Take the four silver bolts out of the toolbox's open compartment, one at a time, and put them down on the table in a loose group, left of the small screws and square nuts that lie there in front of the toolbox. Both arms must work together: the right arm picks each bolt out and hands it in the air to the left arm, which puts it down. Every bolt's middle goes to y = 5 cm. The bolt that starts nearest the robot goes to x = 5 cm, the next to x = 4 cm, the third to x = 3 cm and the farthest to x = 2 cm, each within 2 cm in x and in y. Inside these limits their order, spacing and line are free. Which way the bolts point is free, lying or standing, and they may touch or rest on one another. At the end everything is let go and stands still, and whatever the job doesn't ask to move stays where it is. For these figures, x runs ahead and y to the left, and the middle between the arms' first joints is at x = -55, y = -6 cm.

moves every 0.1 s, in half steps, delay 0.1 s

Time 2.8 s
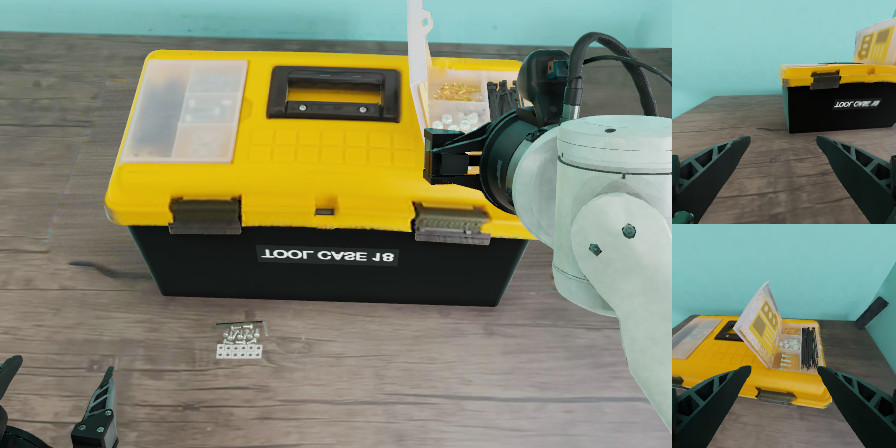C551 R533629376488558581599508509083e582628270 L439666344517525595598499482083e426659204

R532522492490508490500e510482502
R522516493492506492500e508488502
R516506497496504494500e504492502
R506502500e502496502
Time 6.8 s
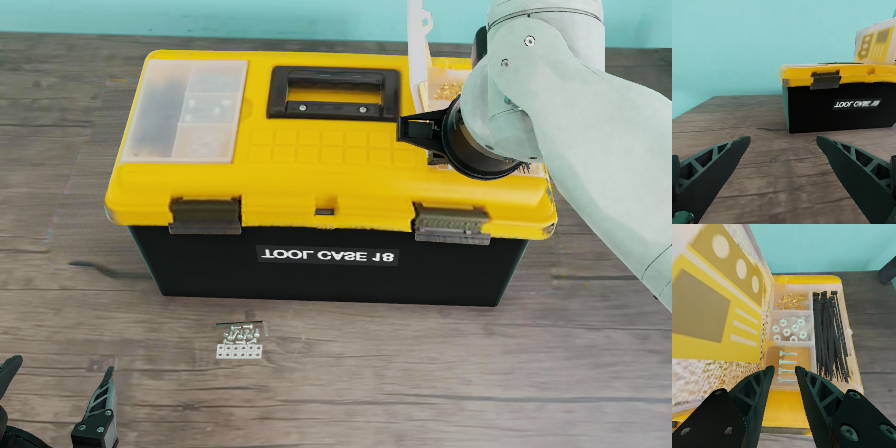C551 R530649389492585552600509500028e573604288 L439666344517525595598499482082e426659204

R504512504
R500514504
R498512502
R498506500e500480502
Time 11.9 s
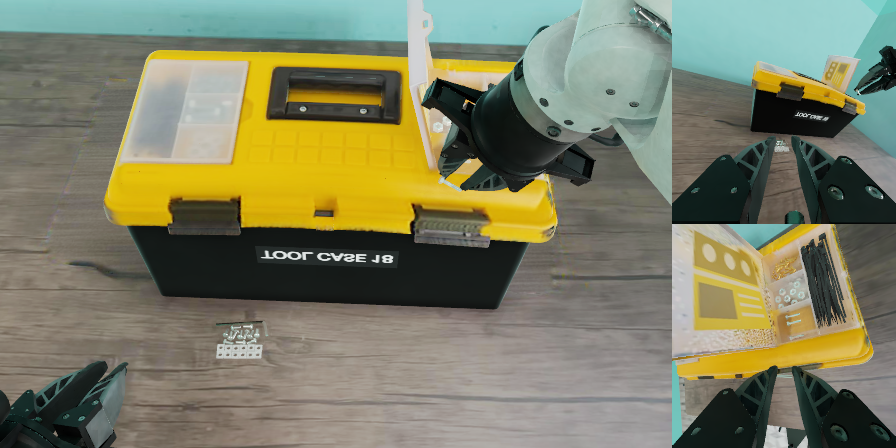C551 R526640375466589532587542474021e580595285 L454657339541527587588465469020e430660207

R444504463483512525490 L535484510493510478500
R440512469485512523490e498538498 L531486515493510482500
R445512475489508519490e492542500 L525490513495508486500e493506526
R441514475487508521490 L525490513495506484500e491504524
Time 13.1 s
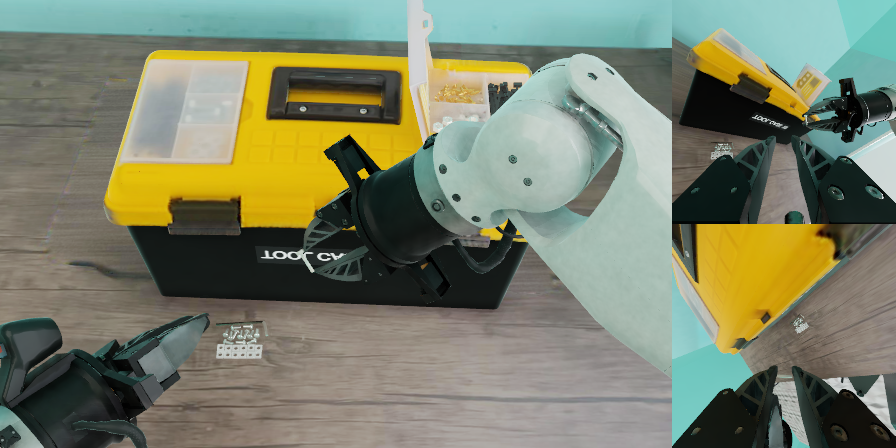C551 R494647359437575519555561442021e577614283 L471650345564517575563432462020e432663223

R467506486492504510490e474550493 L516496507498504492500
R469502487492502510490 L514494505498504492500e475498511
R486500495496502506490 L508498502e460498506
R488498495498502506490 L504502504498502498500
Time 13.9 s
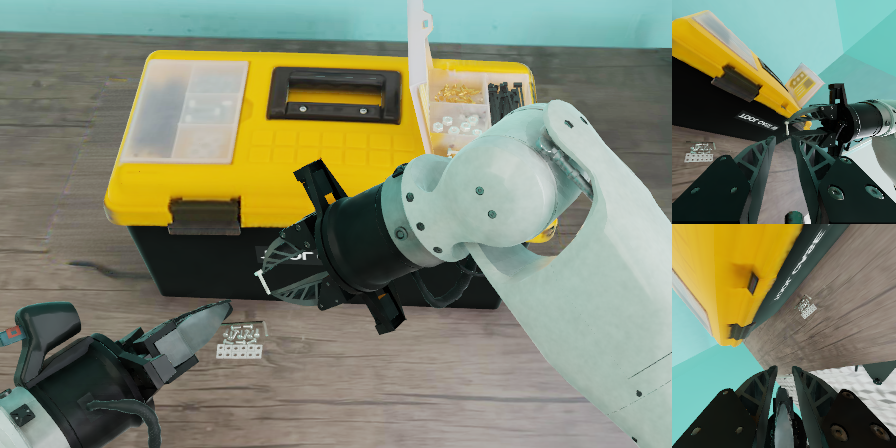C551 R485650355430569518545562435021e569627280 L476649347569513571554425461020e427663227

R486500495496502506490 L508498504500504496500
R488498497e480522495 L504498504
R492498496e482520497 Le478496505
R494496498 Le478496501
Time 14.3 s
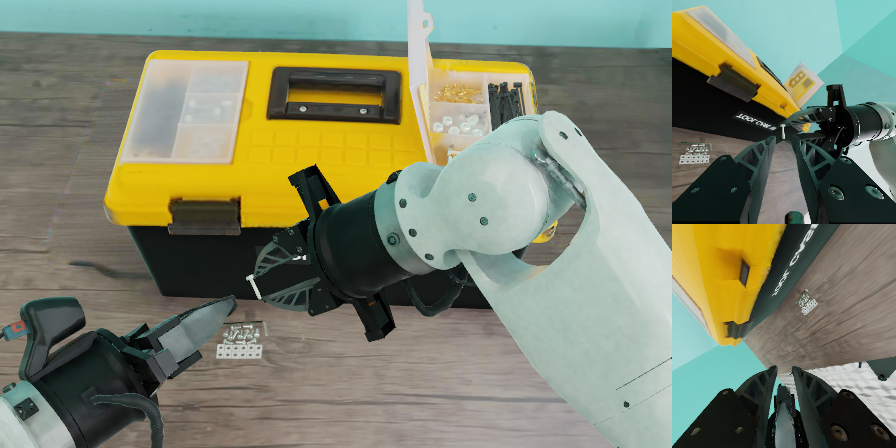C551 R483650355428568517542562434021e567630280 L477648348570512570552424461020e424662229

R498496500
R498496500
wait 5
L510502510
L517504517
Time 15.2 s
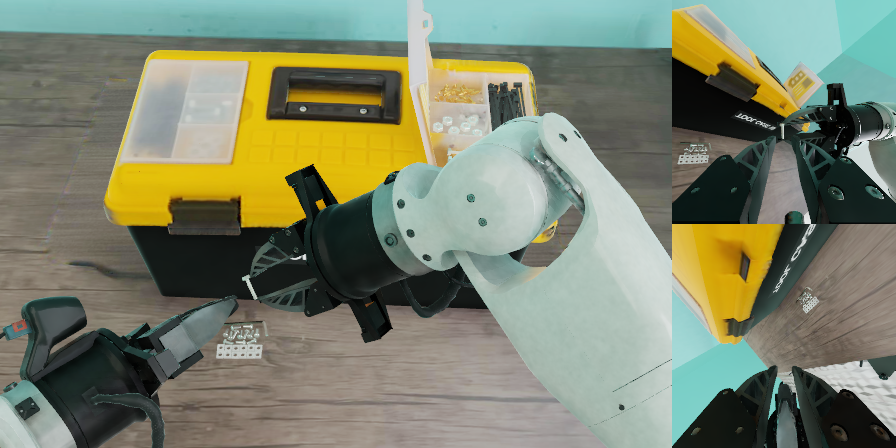C551 R482650354428567517542562434021e567631280 L478648348571512570552424461020e422662229

L519504517
L510504510e483496511
L508502508e476494509
L508504508
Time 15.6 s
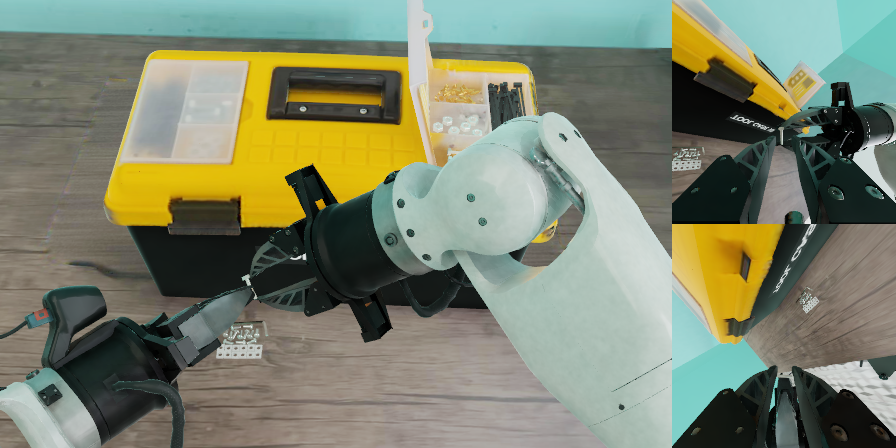C551 R482650354428567517542562434021e567631280 L481649351571512570552424461020e421662232

L512502507
L510502510
L511502512
L508502508e488496511
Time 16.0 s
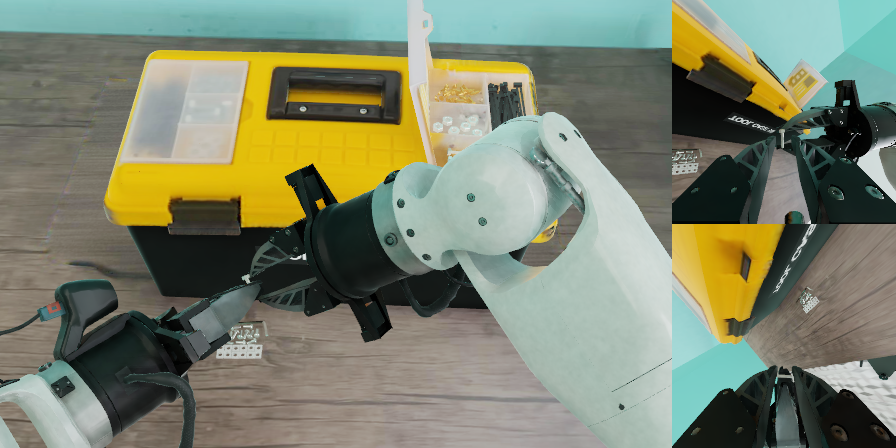C551 R482650354428567517542562434021e567631280 L482650353571512570552424461020e421661234

L504500504500500498480e486496507
L500500500500500500480
L502500500500500500492
hold
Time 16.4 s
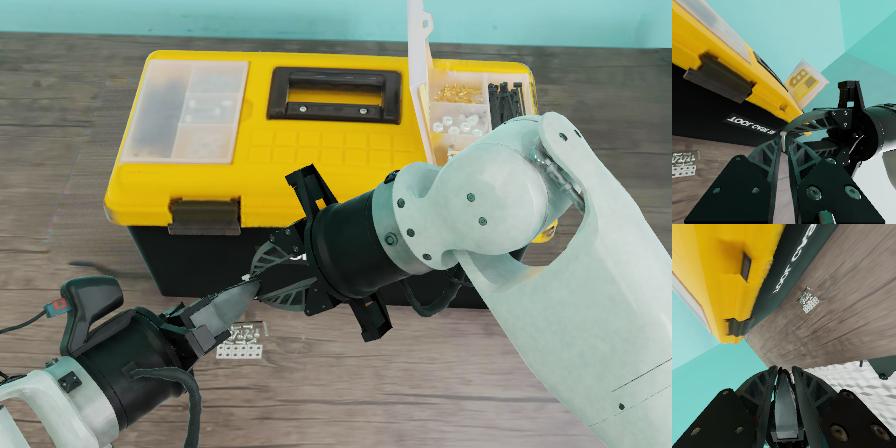C551 R482650354428567517542562434021e567631280 L483650354570512570552424461003e419661235

hold
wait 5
R500500500500500500514
R500500500500500500507
R516488497506496494500 L489498488
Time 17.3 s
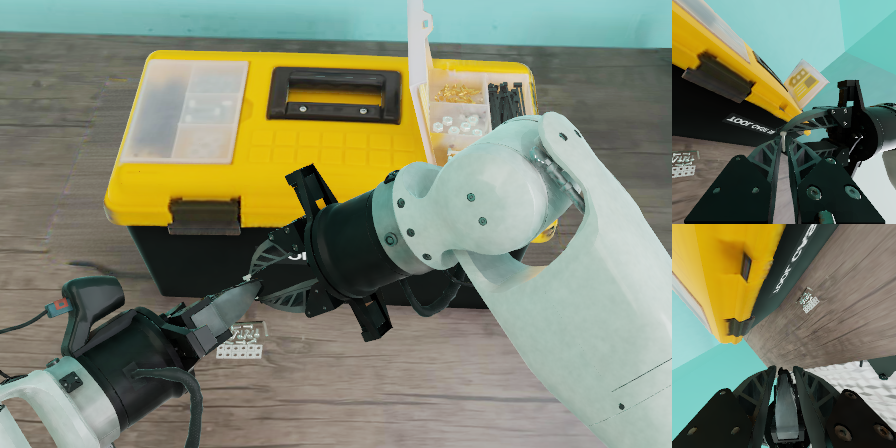C551 R482650354428567517542562434026e567630280 L484650354571512570552424461004e419661235

R530476495511494485500 L475498481500500504497
R551472510517492479500 L465514488501500514497
R561478519517490477500 L462524498503500520497e452484496
R555484521513494481500 L466524502503498518497e454484498
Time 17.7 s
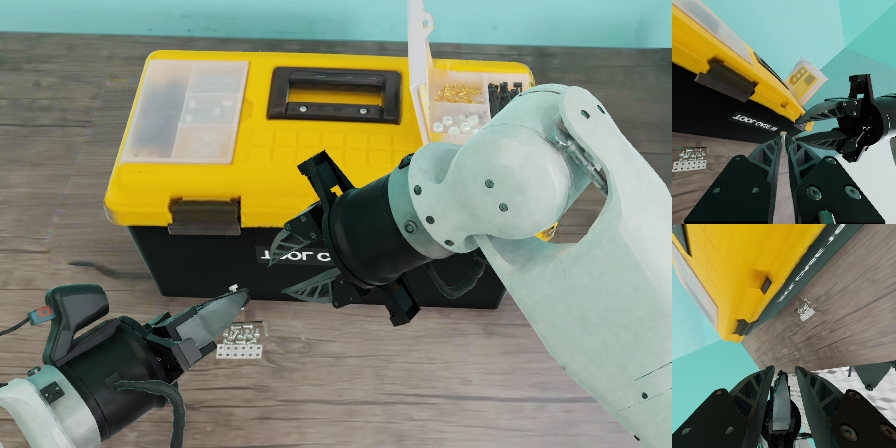C551 R489645355434573519552562442028e570627280 L479651351570516569556428460004e415660233

R555488525513494481500 L472528509505500518497
R563490529515492479500 L473536515505500522497
R561488529513492479500 L471536519503500522497
R561488527513492479500 L475534517503500522497
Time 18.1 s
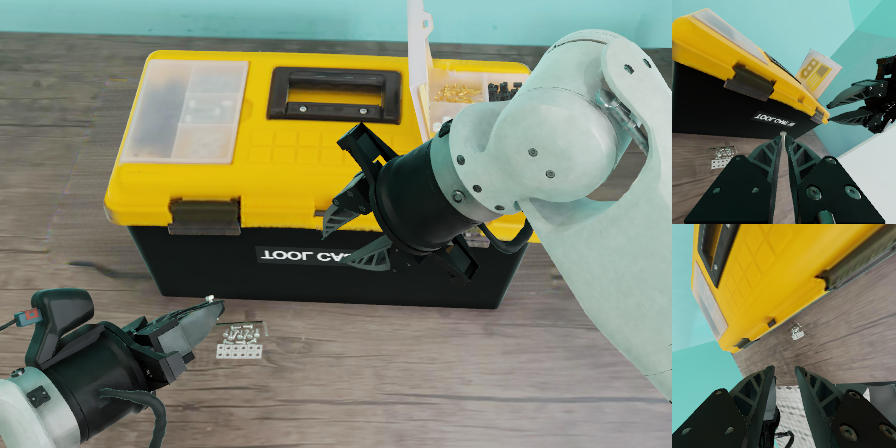C551 R501643360444579524564560452028e573621282 L474657353568523570565438457004e408657235

R566486531517492479500e528454503 L471538519505500524497
R561488529515494481500e532452500 L473536517505500522497
R561490529513494479500 L471536519505500522497
R564490531515492477500 L469540520505500524497
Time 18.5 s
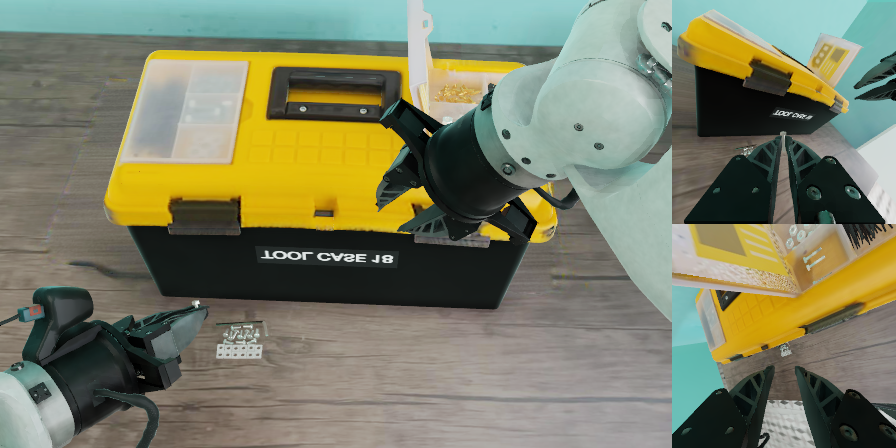C551 R513640366454584529575555463028e577614283 L469664357564531570574451455004e403654238

R559490529513494479500 L471536517503500522497
R552496534515492477500e514464501 L469540520503500524497
R550502544521490473500e512460501 L461548526505500530497
R542508542523488469500 L457554528508500534497
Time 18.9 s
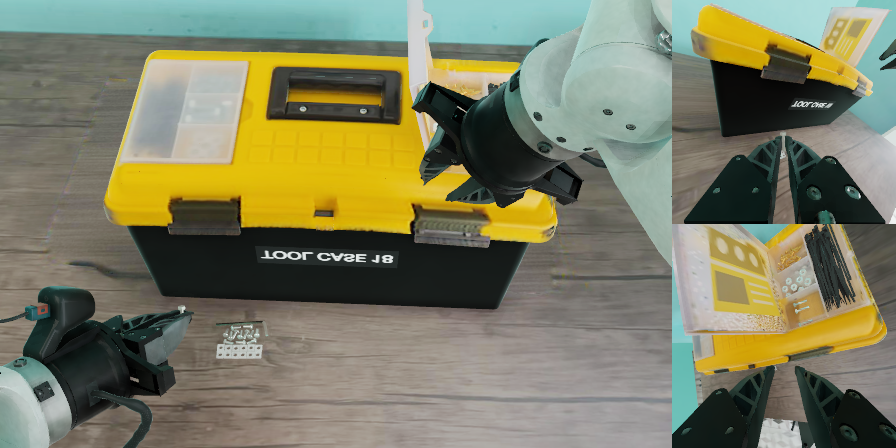C551 R524639373465586537585545474028e578608283 L464672360558540571581466452004e400652241

R526512535521488471500 L459552528508500534497
R512516533521488471500 L465554528506500532497
R506518534519486471500e494490506 L471554529505500530497
R499514518509492484500e500484504 L481534519503500518497
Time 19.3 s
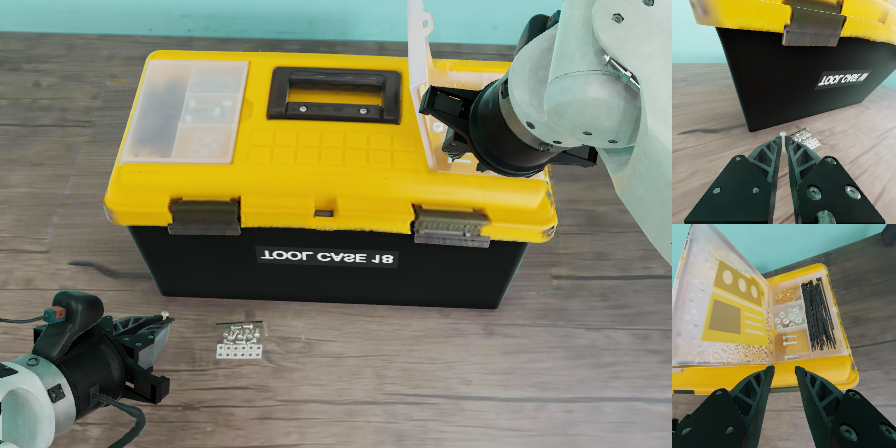C551 R530641381481585549595528488028e578606284 L457683366548549573586489451004e398649246

R507508516507496488500 L493528518500500508497
R507508520511494487500 L501530522502500506497
R505512516509494488500 L503534520500498506497
R500512510506494490500 L499528516500498506497
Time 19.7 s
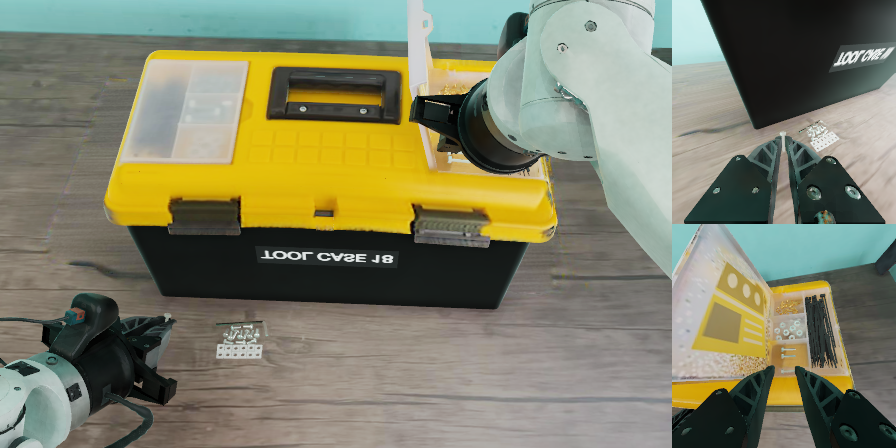C551 R531642386487583555598519494028e578604285 L456690370545551573587496450004e399649249

R498510508504496492500 L499520516
R500508504502498494500e502484502 L496514510
R500508506504498494500e504482500 L498510508
R509504512508498490500 L498510508500500502497
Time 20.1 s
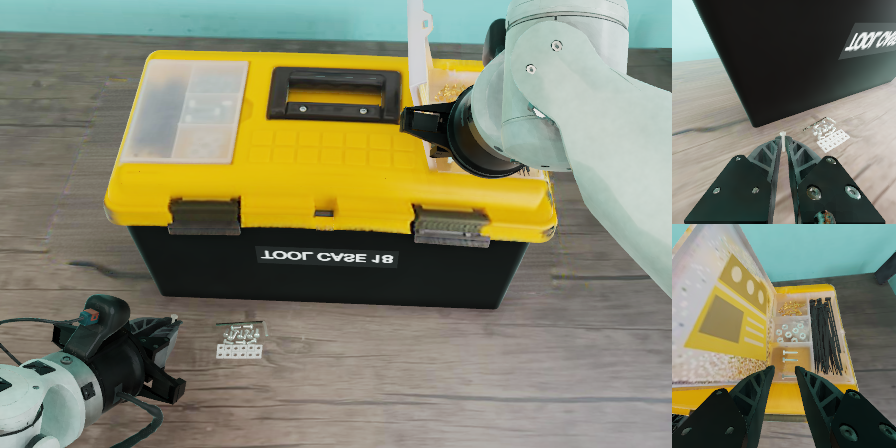C551 R530644387489582556599515498028e577604286 L457693372543552574587498450004e402649252

R507506512508496490500 L500510508
R502508510506496492500 L500510508502500504497
R500508510506496492500 L500510508
R500508508504496494500e500486502 L498510506
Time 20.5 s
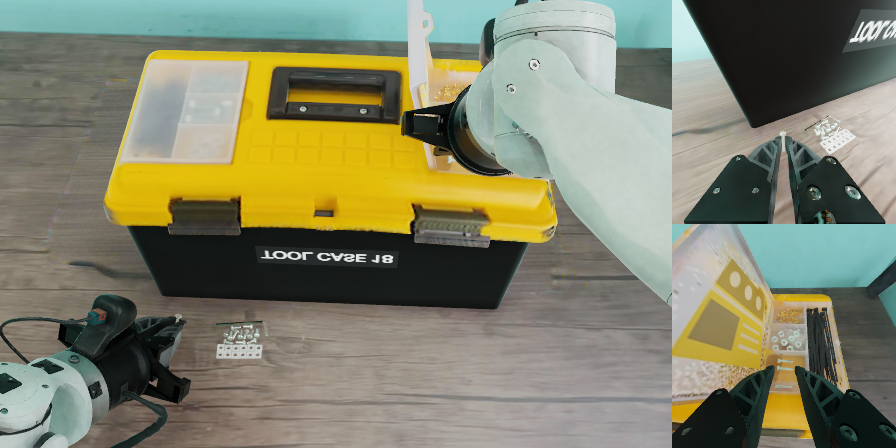C551 R531644390494579561600508500028e577603286 L458695374543552574586500450004e403649253

R500508504e502486502 L496506506
R506500502 L498502502
R506500502
R504502500
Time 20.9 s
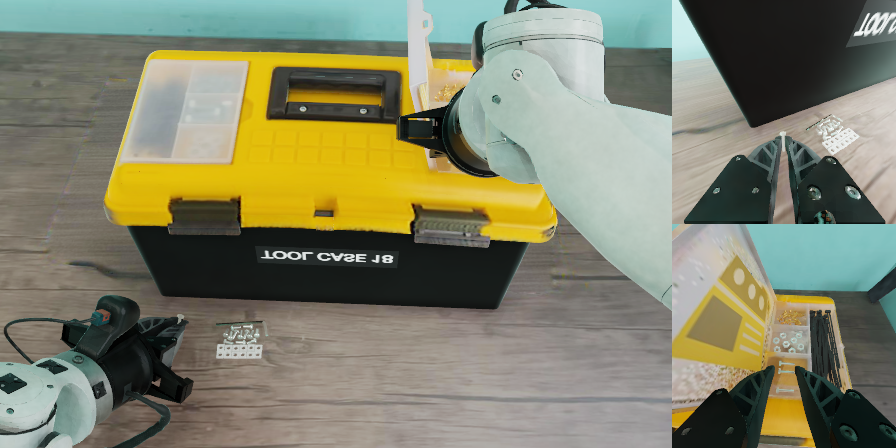C551 R531645391494578562600505502028e577601286 L458696374543552574587500450004e404650254

R504502500 L496500502
R504500500 L496500502
R504502500 L496500500
hold
R504502500
L496502500
L496502500
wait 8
R500510504 L500498502500500500514
R498520506 L500498502500500500506
R498532506
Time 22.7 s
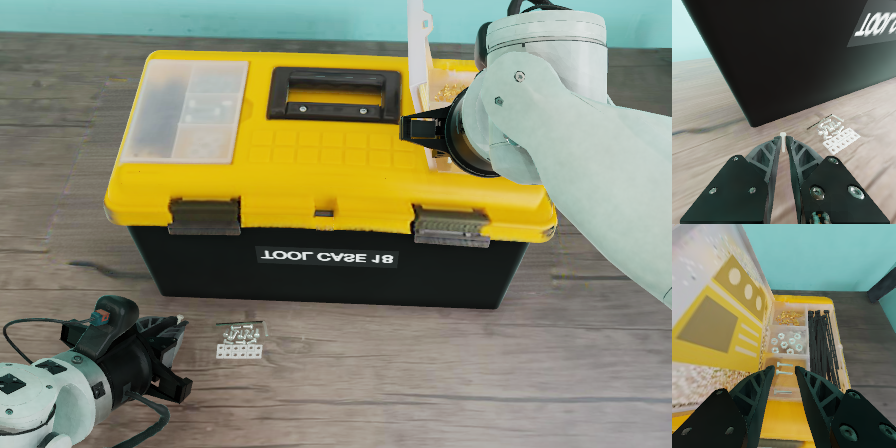C551 R531646391494578562600506502028e577601286 L458696374543552574587500450006e404650254

R496536504
R498522502 L498490496
R498504500 L498484492
Re500486502 L497480488
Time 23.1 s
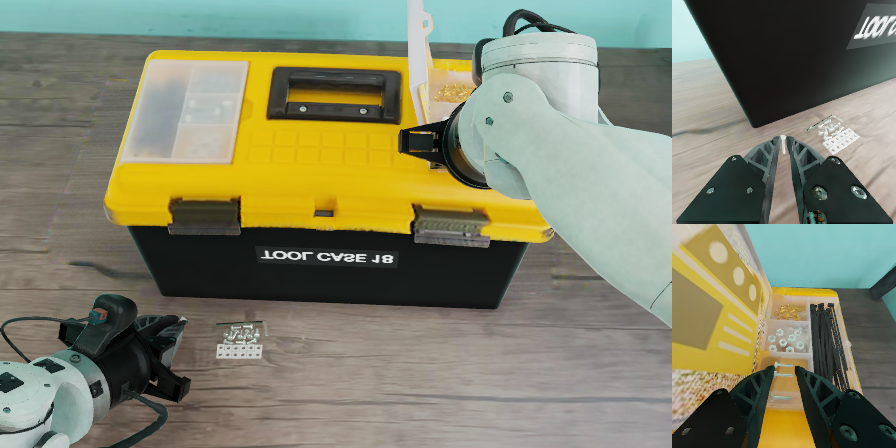C551 R531651392495578562600505502028e576603286 L457695374542552574587501450008e403649253

Re502486502 L499484486
L498484490
L500488490
L500492492
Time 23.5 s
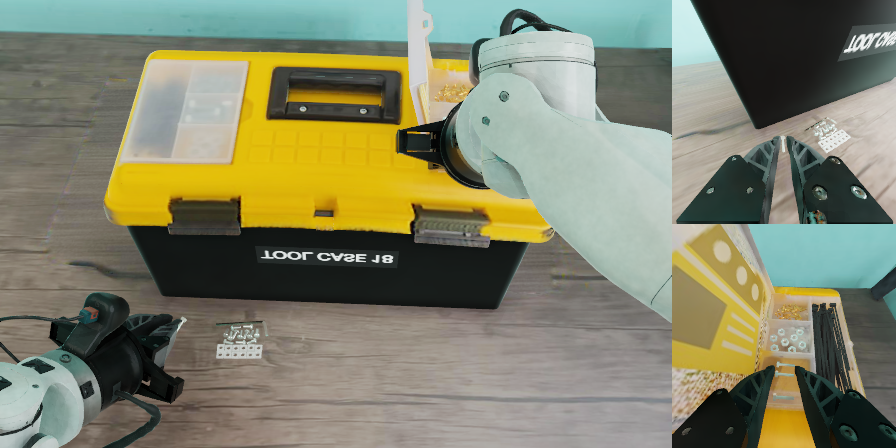C551 R531651392494578562600505502027e576601287 L456692372542552574587501450008e401649251

R500502498500500500485 L500492492
R500502498500500500485 L500490492
R498502498500500500492 L500490492
R498502500500500500492 L500494494
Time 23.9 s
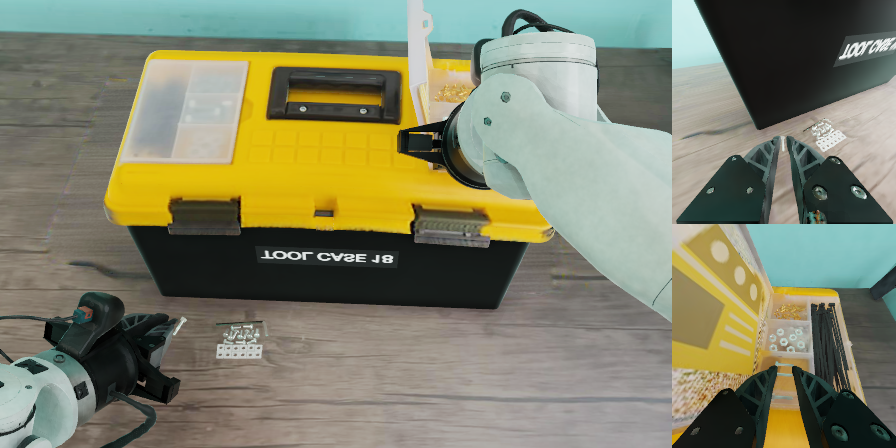C551 R531651392495578562600505502021e576601287 L456690371542552574587501450008e400649250

R500502500500500498492e500488502
R500500498e500488502
R500500498
hold
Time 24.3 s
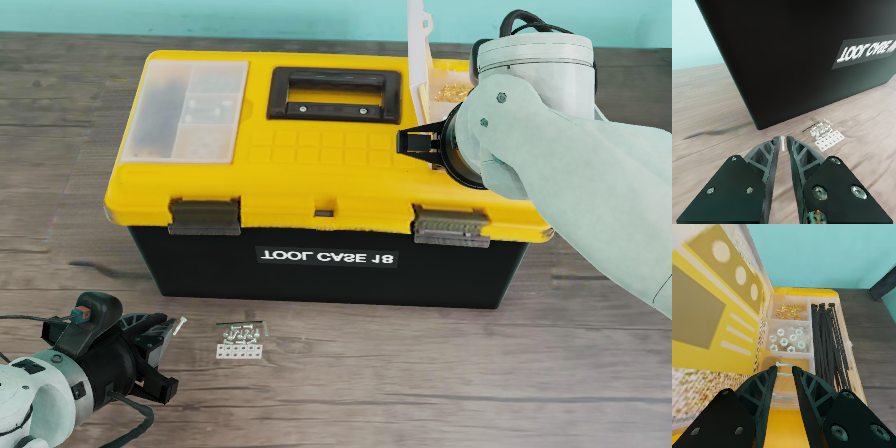C551 R531651392495578562600505502021e576600287 L456689370542552574587501450008e399649250

hold
hold
R500486492494502508490 L504494492498500496512
R499472484489506515490 L505486486498498492512
R501458476485510521490 L507474478497498484507
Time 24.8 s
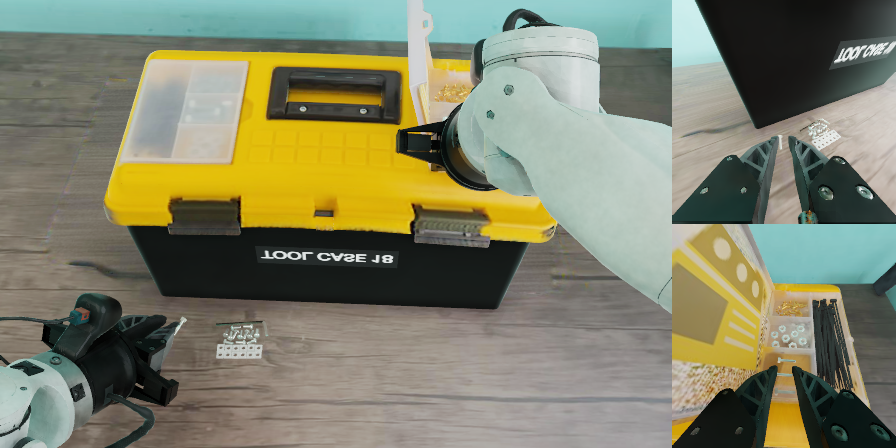C551 R530650391493579560600507501021e577600287 L456689370543552574587499450013e399649249

R497452470483512525490 L511468469497500478500
R494460466483512527490 L510462465497500476500
R488472461483512527490 L512460463495500476500
R488478459483512527490 L512460465495500476500
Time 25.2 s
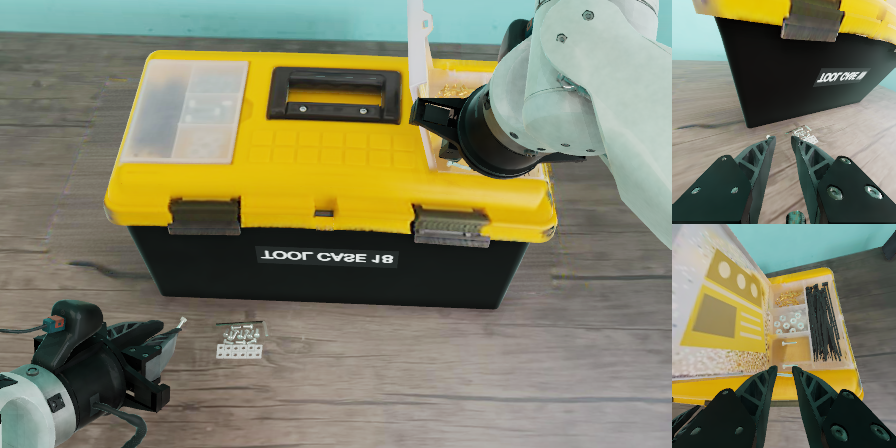C551 R529643383482586549596526490021e579597285 L458682363550547573586483452019e397650243

R484480461483512527490 L512460465495500474500
R482484463481512527490 L512462465495500474500
R476488465481512527490 L514460467497498476500
R460498466481512527490 L519460473495498476500
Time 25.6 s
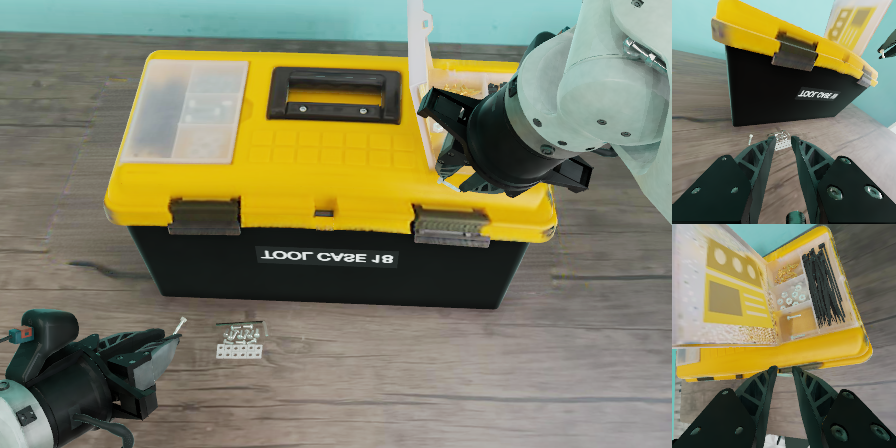C551 R526640374469587538588542476021e583597282 L460674356558539571581465453019e397651236

R444506463481512527490 L523460477495500476500
R463506476489506515490 L513476487499500486500
R463508482491506514490 L514478489497500486500
R445510479485510521490e486538505 L519468487495498480500
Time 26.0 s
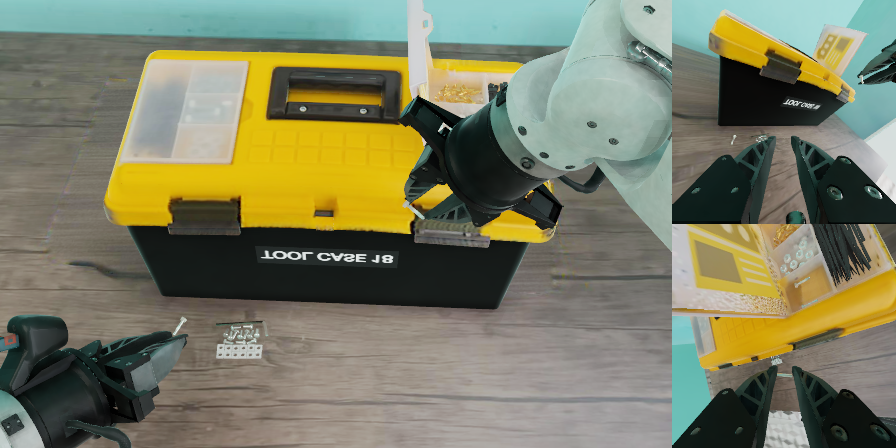C551 R517641368458585531578552465021e583599282 L464667352563533570576453455019e398652232

R451512480487506517490e484542505 L518474491497498484500
R445510481487506519490 L520474493497500484500
R439512477485510523490 L524468493497500480500
R449510480489506519490 L520474495499500484500
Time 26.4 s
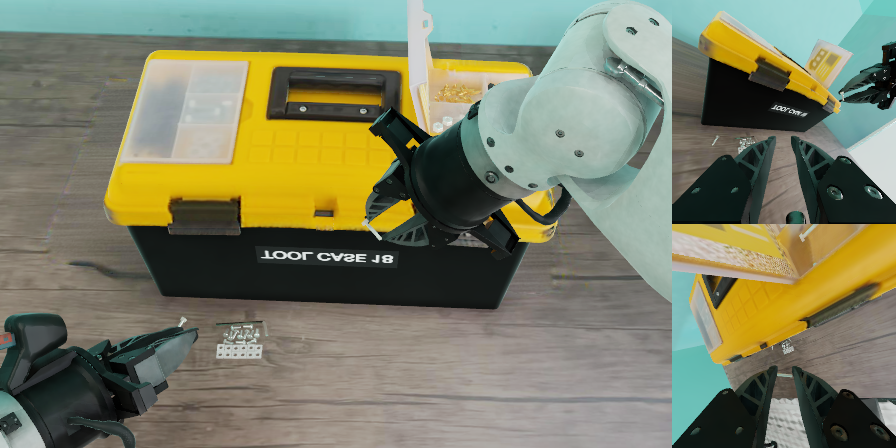C551 R509643365450583526570556455021e581604282 L467662350566528570570444457019e401654231

R451512480489506517490e480550499 L522476497497500484500e528514497
R439510479487508523490e474562499 L526468497495498480500e534518498
R445512479487506521490 L522472497497498484500
R459510484489506515490 L518478499499500488500
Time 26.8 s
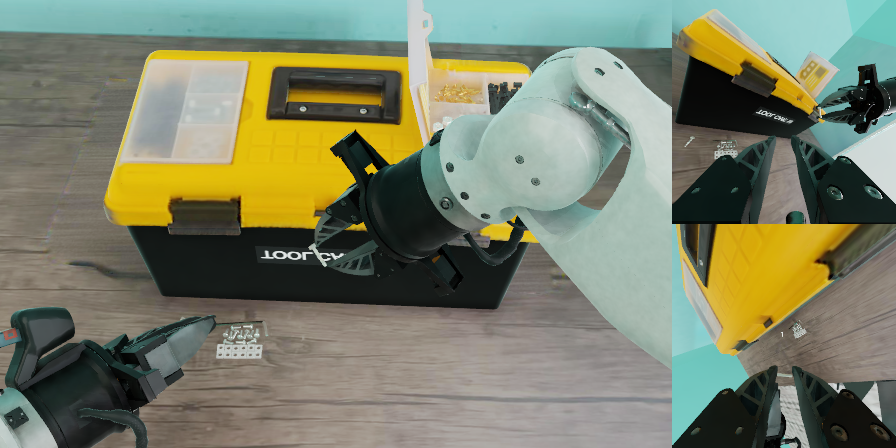C551 R496647359439576521557561445021e577614282 L472656349569520570562433459019e407657230

R459504486491506514490 L516480499497500488500
R461506486491504514490e474550493 L516480499498500490500
R469504489493504512490e470556493 L512482499500498492500
R476502491494504510490 L510484500500500492500
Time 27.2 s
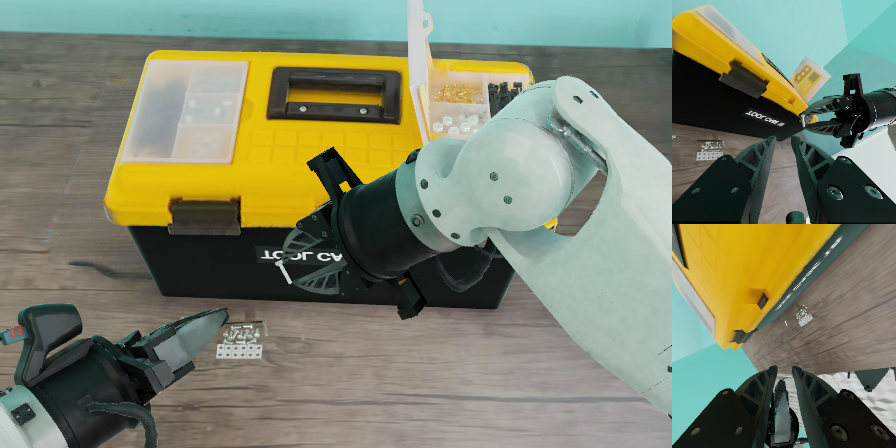C551 R489648357433572518550562439021e574620282 L475652348570516570557428460019e410658230

R484502495496504506490 L508488500500500494500
R484500495498502506490e480530495 L506492502
R484500495498502506490e476534493 L506492502500500496500
R484500495496502506490 L506490500
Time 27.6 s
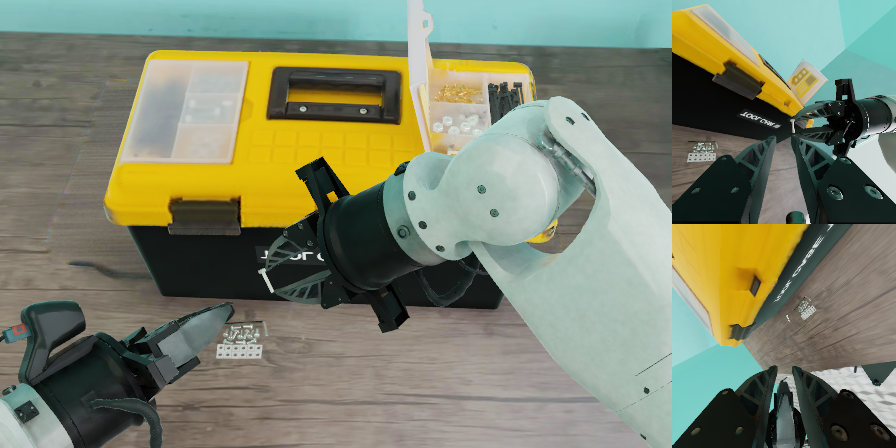C551 R486649356431570518546562436021e571625281 L476651348570514570555426461019e411659230

R488500497496502506490 L506492500500500496500
R488500497496502506490 L506490502500500494500
R492500498e480522495 L504492502
R496498500e482520497 Le492496502
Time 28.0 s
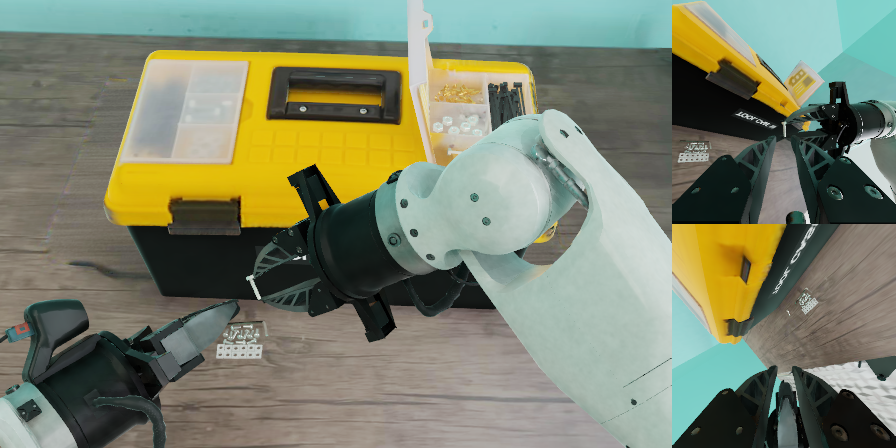C551 R483650354428568517543562434021e569629280 L478649348571513569552424461019e412659230

R496496500 Le490496502
hold
hold
hold
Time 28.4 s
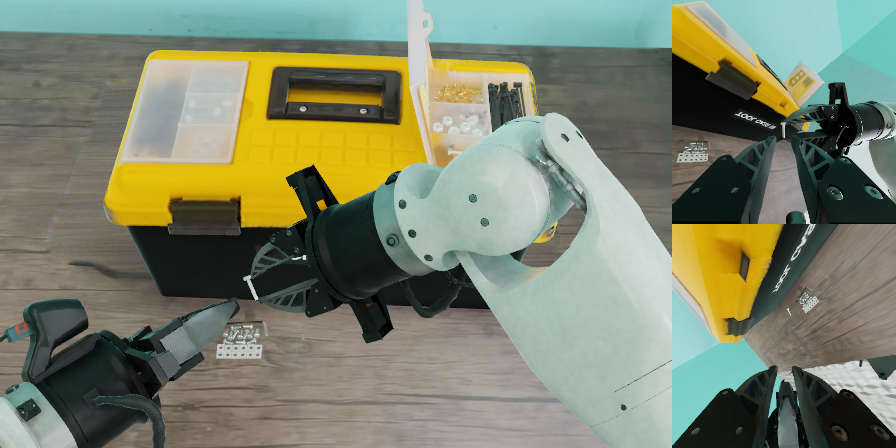C551 R482650354428567517542562434021e567631279 L478649348571512569551424461019e411659230

hold
hold
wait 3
L510502510
L519504517
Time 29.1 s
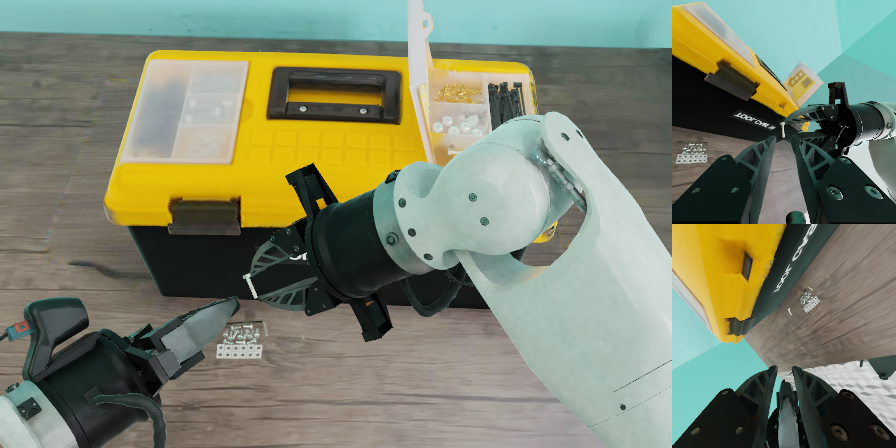C551 R482649354428567517542562434021e567631279 L478649349571512570552424461019e411659231

L519502517
L510500510
L508500510
L510502510
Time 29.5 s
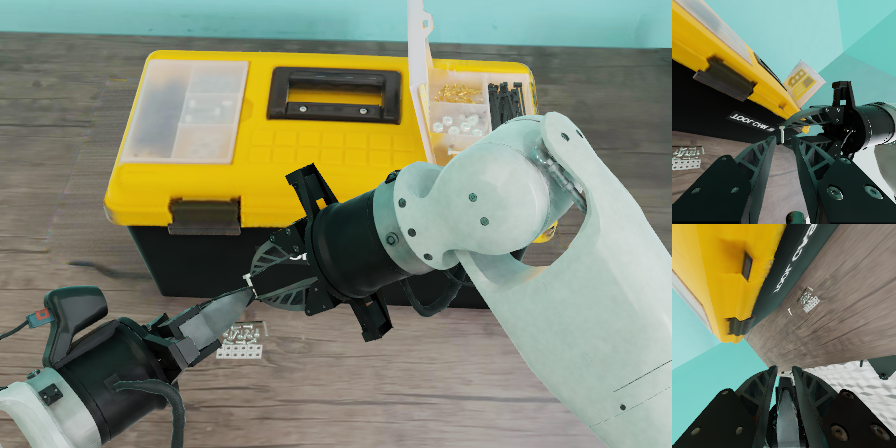C551 R482649354428567517542562434021e567631279 L481649351571512569551424461019e413659233

L512502509
L512502509
L511500512
L508500510
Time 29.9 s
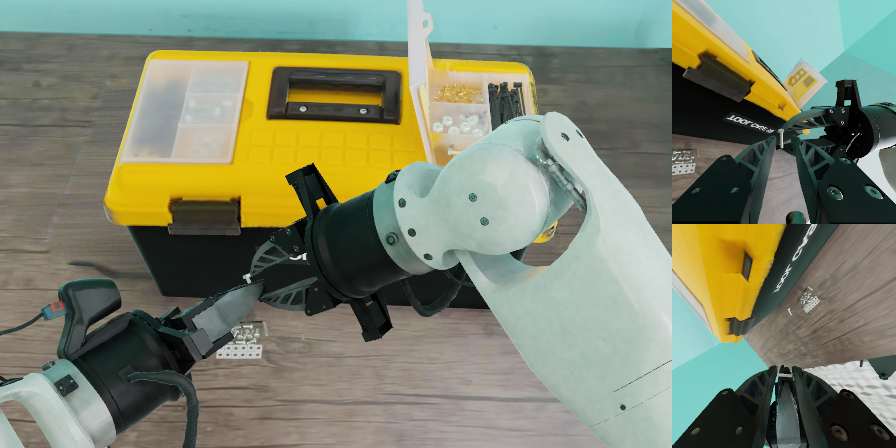C551 R482649354428567517542562434021e567631279 L483649353571512569551424461019e415659236

L506500506500500500480
L502500502500500500480
L502500500500500500492
L502498498
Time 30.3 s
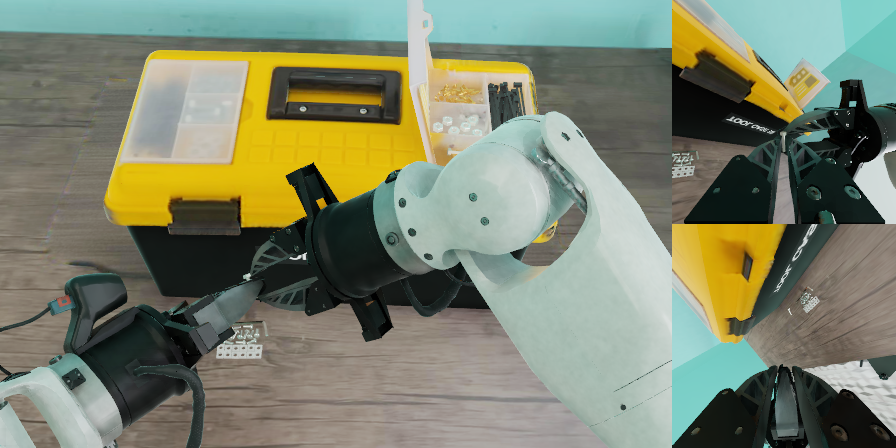C551 R482649354428567517542562434021e567631279 L484650354571513570552424461003e415660237

L502496498
L502496498
L502498498
L504498498
L502496498
L502496498
L502498498
L504498498
L502496498
L502496498
L502498498
L504498498
L502496498
L502496498
L502498498
L504498498
L502496498
L502496498
L502498498
L504498498
L502496498
L502496498
L502498498
L504498498
L502496498
L502496498
L502498498
R500500500500500500540 L504498498
R500500500500500500540 L502496498
R514490497500502498540 L489496486500500502497
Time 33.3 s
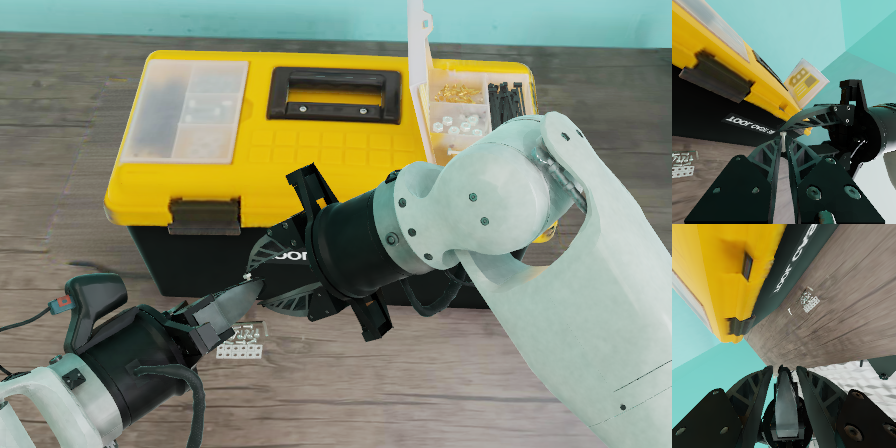C551 R482649354428567517542562434031e567631279 L484650354571513570552424461003e415660237

R526480495498506494531 L475496475502500504497
R546476504495514486518e510490502 L461518484505500518497
R557474513495518482507e512480507 L458538498505502528497
R561478523493522480500 L459550512506502534497
